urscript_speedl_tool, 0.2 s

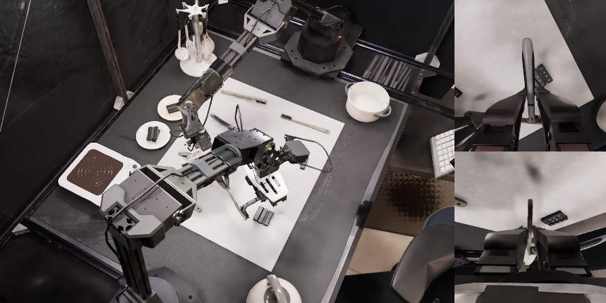R -1 930 527, 42 71 -57, 88 -16 45, 4. L 84 909 490, 7 100 -2, 47 -5 -88, 9. Camera 989, 0 83 56, 100 0 0

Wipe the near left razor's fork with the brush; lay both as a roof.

speedl(in_tool([0.041, 0.007, -0.032, -0.01, 0.01, 0.11]), a=5) # right
rq_move(255) # right
speedl(in_tool([0.004, 0.002, 0.000, -0.01, 0.02, 0.01]), a=5) # left
rq_move(255) # left
